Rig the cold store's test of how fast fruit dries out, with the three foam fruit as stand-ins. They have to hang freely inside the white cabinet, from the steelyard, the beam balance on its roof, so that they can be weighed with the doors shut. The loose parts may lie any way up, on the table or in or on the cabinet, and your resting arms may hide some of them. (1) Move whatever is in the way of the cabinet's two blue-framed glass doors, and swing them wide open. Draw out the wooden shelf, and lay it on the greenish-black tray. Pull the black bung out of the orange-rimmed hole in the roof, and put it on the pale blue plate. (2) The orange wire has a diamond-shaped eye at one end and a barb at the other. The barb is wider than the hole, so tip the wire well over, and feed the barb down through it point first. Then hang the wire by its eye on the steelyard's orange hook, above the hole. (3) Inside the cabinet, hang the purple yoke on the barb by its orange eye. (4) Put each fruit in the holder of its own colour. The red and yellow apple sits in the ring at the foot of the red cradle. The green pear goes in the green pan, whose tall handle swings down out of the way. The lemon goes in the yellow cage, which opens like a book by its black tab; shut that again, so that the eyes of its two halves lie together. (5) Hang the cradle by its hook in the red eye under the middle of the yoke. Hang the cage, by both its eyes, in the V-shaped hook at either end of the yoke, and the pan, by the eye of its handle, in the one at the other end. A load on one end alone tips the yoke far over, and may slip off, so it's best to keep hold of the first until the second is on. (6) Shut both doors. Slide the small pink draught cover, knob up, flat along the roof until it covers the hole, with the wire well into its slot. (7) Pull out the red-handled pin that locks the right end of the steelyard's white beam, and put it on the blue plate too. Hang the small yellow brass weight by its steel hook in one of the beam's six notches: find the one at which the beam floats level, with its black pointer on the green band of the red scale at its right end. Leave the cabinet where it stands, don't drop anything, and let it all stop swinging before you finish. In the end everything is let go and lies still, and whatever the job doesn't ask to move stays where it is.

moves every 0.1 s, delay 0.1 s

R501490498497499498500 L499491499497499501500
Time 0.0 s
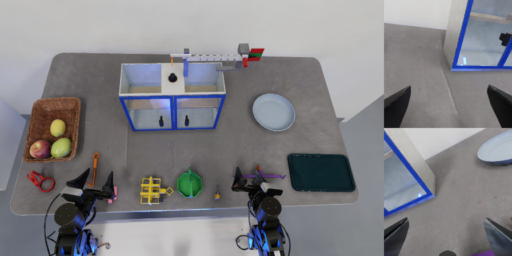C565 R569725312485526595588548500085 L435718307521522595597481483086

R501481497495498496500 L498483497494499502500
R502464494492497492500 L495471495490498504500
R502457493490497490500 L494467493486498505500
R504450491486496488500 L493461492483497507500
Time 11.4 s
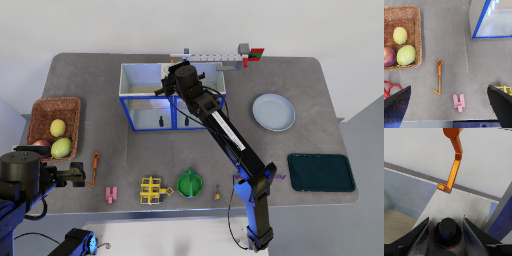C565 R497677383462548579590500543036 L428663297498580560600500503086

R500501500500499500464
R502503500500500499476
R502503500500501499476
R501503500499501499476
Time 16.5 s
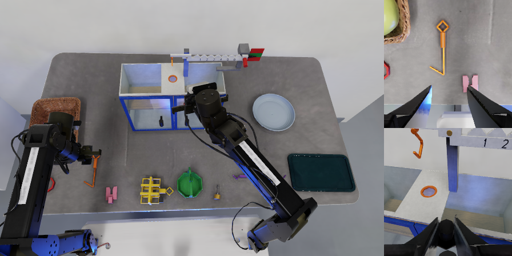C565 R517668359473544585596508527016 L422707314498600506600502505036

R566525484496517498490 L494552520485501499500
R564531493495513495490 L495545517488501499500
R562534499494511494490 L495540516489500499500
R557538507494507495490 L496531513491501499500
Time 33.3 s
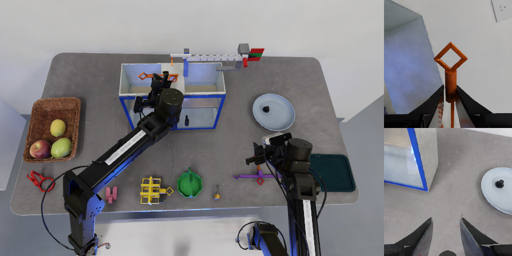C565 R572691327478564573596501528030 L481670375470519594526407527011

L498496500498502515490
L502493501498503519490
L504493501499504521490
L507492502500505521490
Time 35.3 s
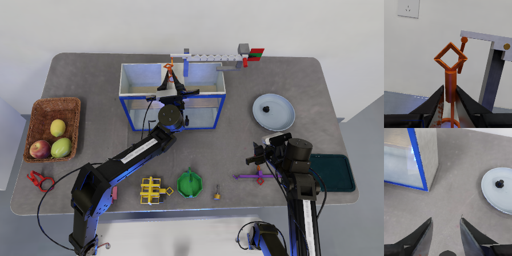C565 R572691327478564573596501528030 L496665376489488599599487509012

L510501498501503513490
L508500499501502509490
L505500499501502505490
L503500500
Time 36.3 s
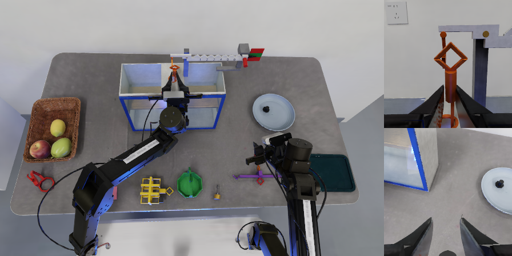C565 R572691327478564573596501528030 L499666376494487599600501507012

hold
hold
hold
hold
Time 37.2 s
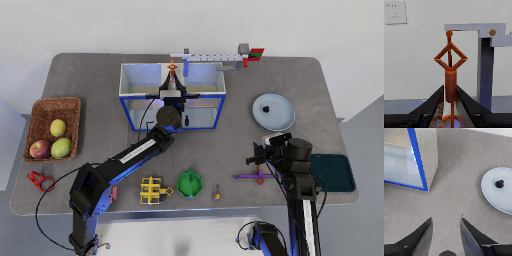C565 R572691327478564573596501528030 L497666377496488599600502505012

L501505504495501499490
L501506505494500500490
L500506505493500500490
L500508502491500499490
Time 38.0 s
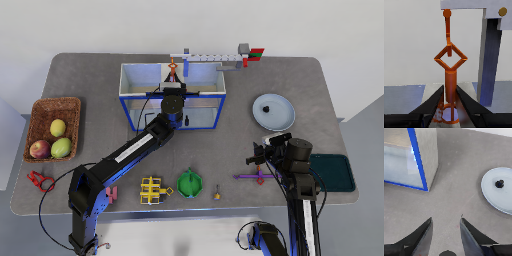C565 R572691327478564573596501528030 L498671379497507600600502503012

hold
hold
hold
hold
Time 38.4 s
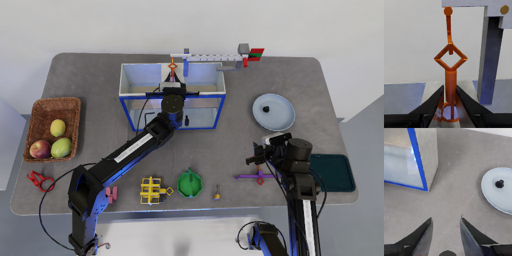C565 R572691327478564573596501528030 L497671379496508600600502503012

hold
hold
L499499500500500499524
L499499500500500499524
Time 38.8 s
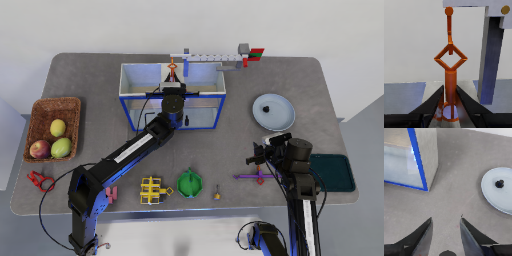C565 R572691327478564573596501528030 L497671379496508600600502504014

L500499500500500500518
hold
hold
hold
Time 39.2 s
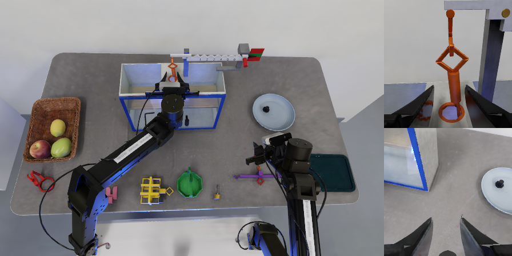C565 R572691327478564573596501528030 L497671379496508600600501504034

hold
hold
hold
hold
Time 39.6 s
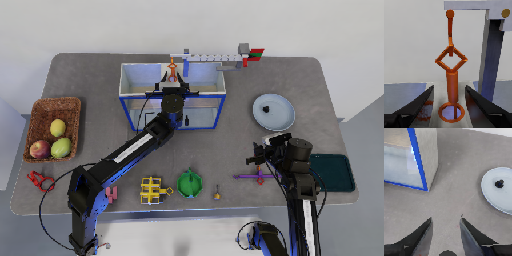C565 R572691327478564573596501528030 L497671379496508600600501504034

hold
R491503504501500500500 L500500487
R482506507 L500499473
R472510513503502500506 L498498463499500500500
R466511517504503500506 L494497462497501499500
R459513522505505501500 L479506461487503503500
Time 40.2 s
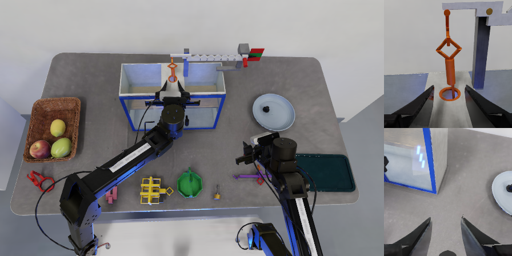C565 R562695329476563574595500531034 L498670368497510599600502503034

R455514525506505502500 L466515460478505506500
R450516527507506502500 L460528460474507508500
R447515527508506502500 L460540462474507508500
R451513526507506502500 L461548466478506506500
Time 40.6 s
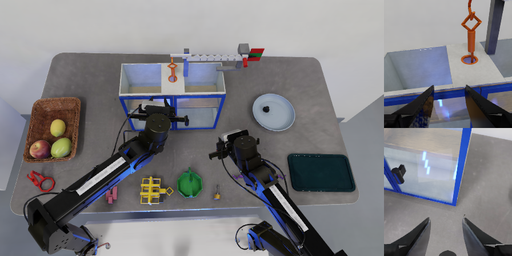C565 R542703336477559577596499530036 L485674353501533594600508496034

R455511525507506502500 L462548467482505503500
R461508522506505502500 L466540472489504498500
R465505520506504502500 L470535475494504496500
R473502517506504502500 L475529480497504494500
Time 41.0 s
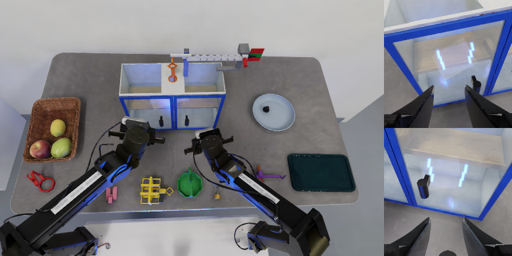C565 R524710343479555581596499527036 L471691340505552585599509488034

R477502515505503502500 L479523483499504494500
R484501512504503501500 L484518487501504495500
R488500509503503501500 L487514490501504496500
R494499506502503501500 L491509493502504497500
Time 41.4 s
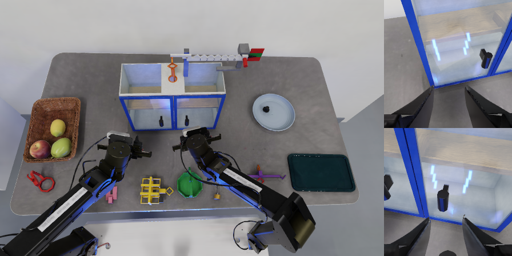C565 R515712347479552583597499525036 L463700333512554583599503484034

R497498505 L493506495501503498500
R500497504 L497503497501502498500
R501498503 L498501498
R501498502
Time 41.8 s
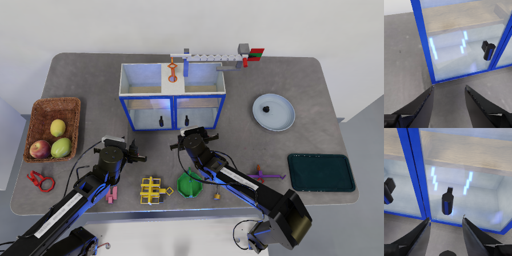C565 R514712348479551584597500524036 L460703331515554583598501482034

R501498502
R501498502
R501498502
R502498502
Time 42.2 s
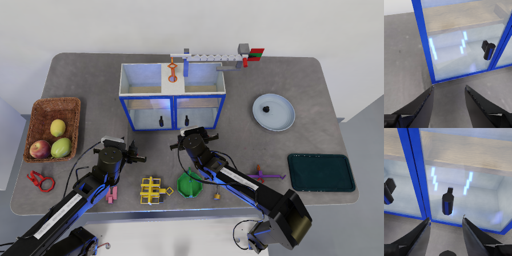C565 R513712348479551584597500524036 L460703331516553583598500481034

R502498502
R502499502
R502498503
R502498503
R501499502
R502498502
R502499502
R502498502
R500503510
R498507517
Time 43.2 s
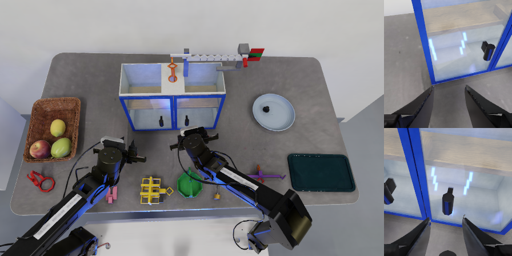C565 R513712348479551584597500524036 L460703331516553584598500481034

R498509520
R498506517
R498504515
R498502510
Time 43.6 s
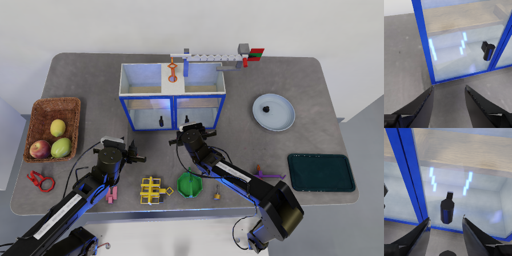C565 R512716353480551584597500523036 L460703331516553584598500481034

R499502508
R499502508
R499503510
R499503510
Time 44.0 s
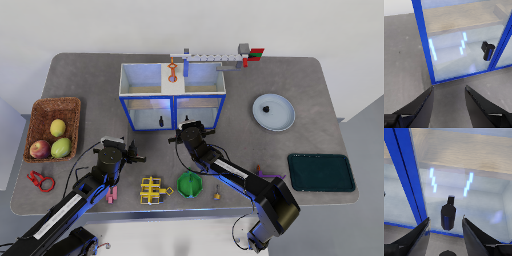C565 R512717356480551584597500523036 L460703331516553584598500481034

R499503509
R500502508502501500500
R500500506
R501499504
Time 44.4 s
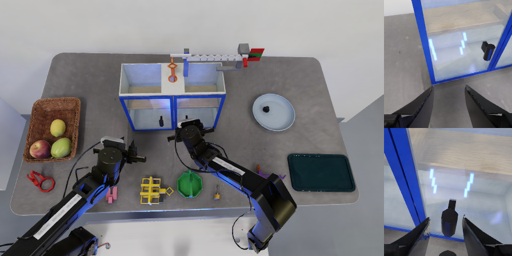C565 R511718358480550584597500523036 L460703331516553584598500481034

R502500503
R502501503
R502501503
R502501502
R502500502
R502500502
R502501502
R502501502
R502501502
R502501502
R502501502
R502501502500501499494
R501500502500500499494
R501499501500500500488
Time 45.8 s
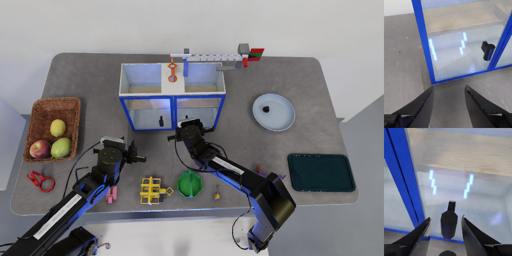C565 R511719359480549585597500523033 L460703331516553584598500481034

R500499501500500500488
R500499500500500500488
R500499500500500500488
R499499500500500500490
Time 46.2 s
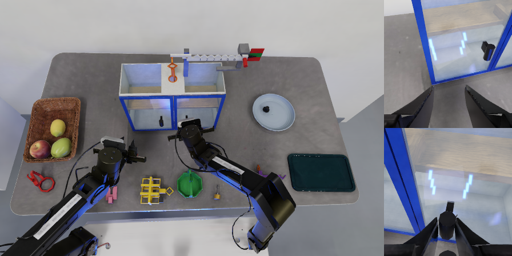C565 R511719359481549585597500522018 L460703331516553584598500481034

R499499500500500500491
R499499500500500500494
R499499500500500500494
R499499500500499500504
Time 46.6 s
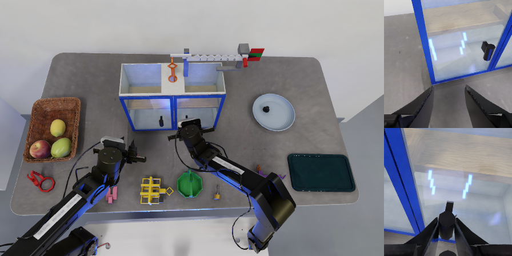C565 R512719359481549585597499522017 L460703331516553584598500481034

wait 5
R500499494500497500500 L513504507
R502499487500494500500 L526508514500498500500
R502499485500493500500 L529507515501497500500
R505499481501492500500 L528504516502496499505
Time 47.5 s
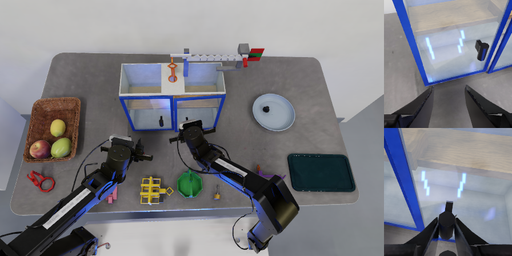C565 R512719356477550583596500527017 L466706334516554583598502480034

R508498477501489500500 L529504518502496498505
R508498478501489500500 L528505516501496498500
R511498478501488500500 L528507515500496499500
R514498476501486500500 L530506517501496499500
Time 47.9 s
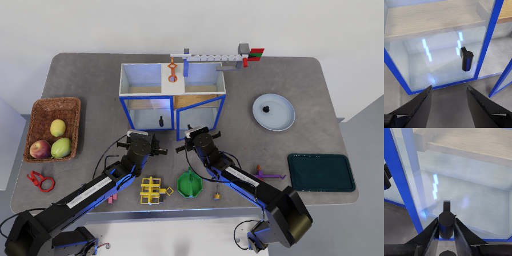C565 R515719348466551579592500540016 L477709340513554583599502484038

R514498477501487500500 L528506516501496499500
R519498477502486500500 L515503509501497499500
R524498476502483501500 L504500503
R519498482501487501500 L500498501
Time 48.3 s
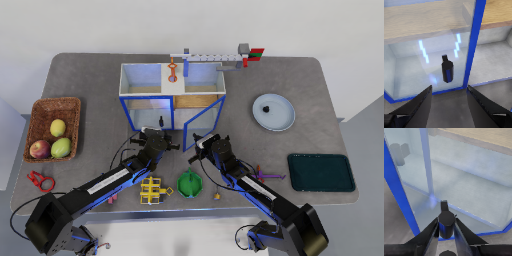C565 R523719340451550571583500556017 L485712345511553584599502486038

R521498485501487500500
R527498484501484500500
R523498486501487501500
R524498490501487501500
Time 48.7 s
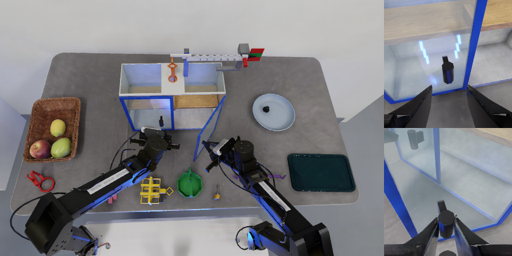C565 R532719334439550561571501571017 L485712345511553584599501487038

R530498491500484501500
R525498493500487500500
R526498497500487500500
R531498499500485501500
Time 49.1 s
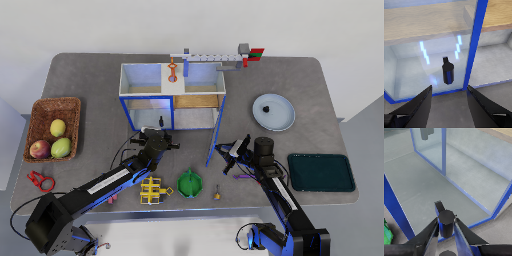C565 R542719332428549549557501582017 L485711345510552585599501487038

R527498500500488501500
R528498504501488500500
R532498508501485500500
R528498508501489500500
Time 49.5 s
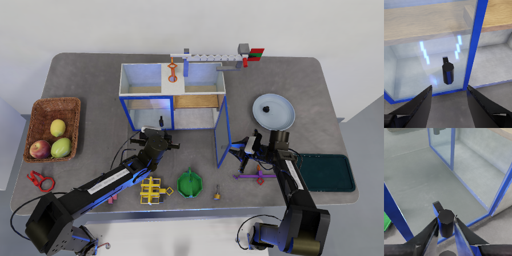C565 R551719333419548534540503592018 L485711345510552585599501487038

R529497513503488498500
R531497518503486498500
R527497517504488499500
R513496512506494500500
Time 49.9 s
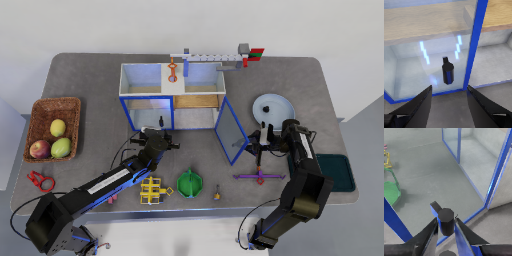C565 R562719337415549518524506597018 L485711345510552585599501487038

R502497506505498501500
R500497505503500501500
R500496505503500502500
R499497505502500502524
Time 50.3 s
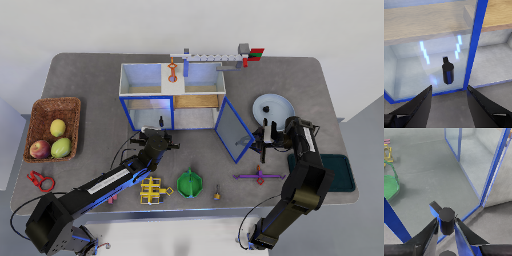C565 R564719338415550516520504598018 L485711345510553584599501487038

R499497505502501502524
R498497502501501502515
R497498498498500503500
R497498496497500503500
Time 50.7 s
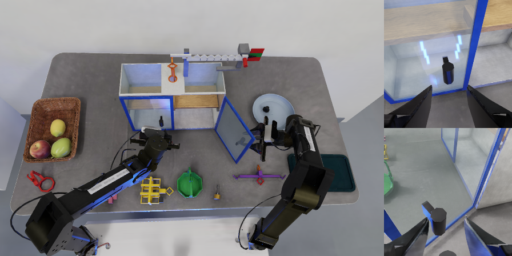C565 R564718340415549518520498598040 L485711345510553584599501487038

R497498496497501503500
R497498497497501503500
R497499497497501503500
R497499496497501503500
R505494495497507503500
R512490493497511503500
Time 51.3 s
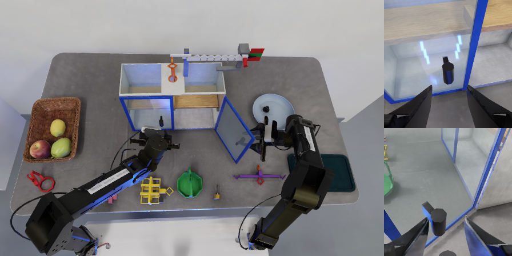C565 R565718340415549519521498598040 L485711345510553584599501487038

R515487494498513503500
R507493495497508503500
R505495496497507503500
R505495495497507503500
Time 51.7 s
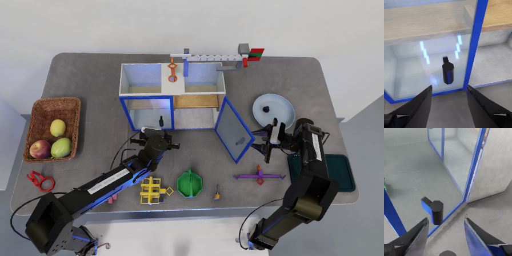C565 R570715339418549530533498594040 L485711345510553584599501487038

R506494495497507503500
R504495496497506503500
R504496496497506503500
R504495496497506503500
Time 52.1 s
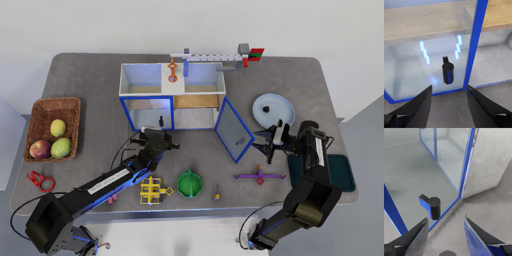C565 R573713339421549536540498592040 L485711345510553584599501487038

R504495495497506503500
R502497495497504504500
R499499496498502503500
R497500497498501503500
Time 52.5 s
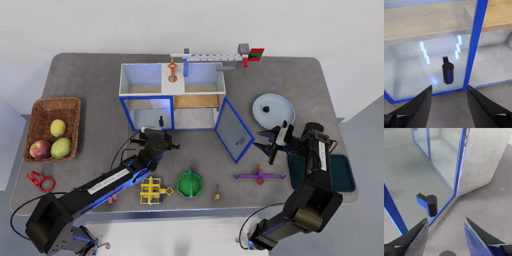C565 R575711339423549540545498589040 L485711345510553584599501487038

R496500497498501503500
R497499497498500503500
R497499497497500503500
R496499497498500503500
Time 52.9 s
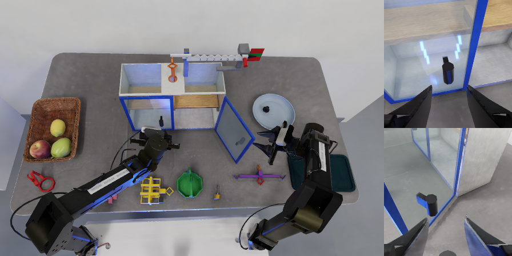C565 R575712338423549540545498589040 L485711345510553584599501487038

R497499497498501503500
R497499498498500503500
R497499497498500503500
R497499497498500503500
R497499497498501503500
R497499497498501503500
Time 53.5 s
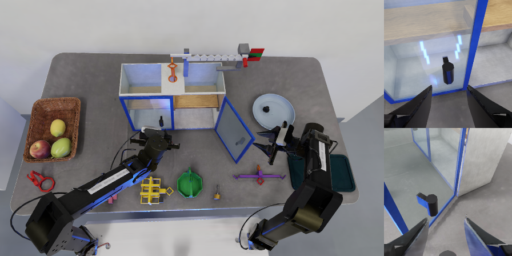C565 R575712338423549540545498589040 L485711345510553584599501487038

R497499498498500503500
R497500497498500503500
R497500497498500503500
R497499497498501503500
R497499497498501503500
R497499498498500503500 L501505508
R497499497498500503500 L502510515
R497499497498500503500 L502507512
R497499497498500503500 L503505511
R497499498498501503500 L504504513
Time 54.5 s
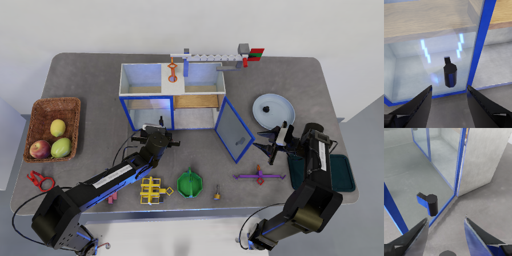C565 R575712338423549540545499589040 L485715349509553584599501488038

R497499498498501503500 L503506514
R497499498498500503500 L502503508
R496499497498500503500 L503501506
R496499497498500503500 L503502507
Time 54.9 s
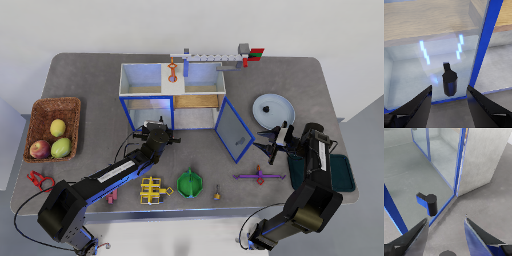C565 R575712339423549540545499589040 L486717352509553584599501488038

R497499497498500503500 L502504508
R497499497498500503500 L502504507
R497499497498501503500 L502503507
R497499498498501503500 L502503507
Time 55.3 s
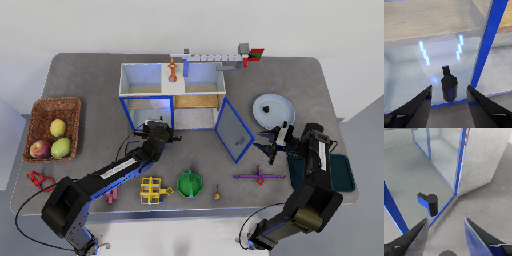C565 R575712338423549540545499589040 L486718355509553584599501488038

R497499498498500503500 L502501505
R497499497498500503500 L502500502
R496499497498500503500
R497499497498501503500
